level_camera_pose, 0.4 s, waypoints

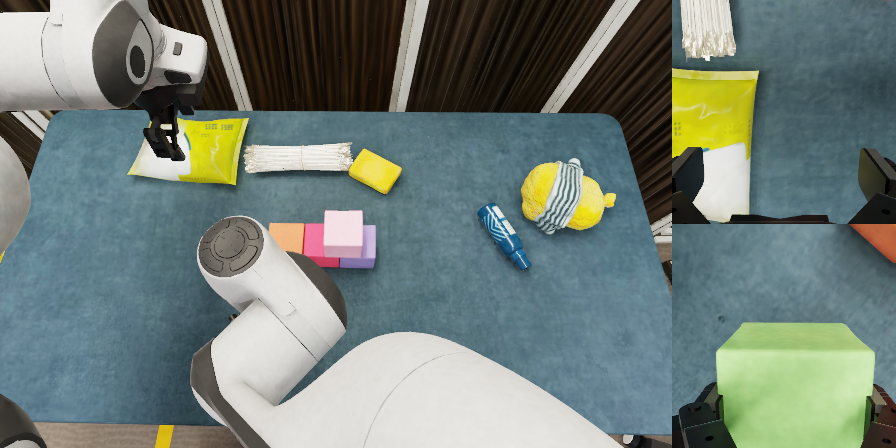R -108 730 153, 1 100 1, 80 -2 59, 61. L -265 596 421, 0 100 0, -3 0 -100, 85. Camera 858, -1 92 39, 100 1 0
R473683288501600501580498559061 L434649355500600500497500400085

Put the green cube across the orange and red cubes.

R473680298500600500540500592041
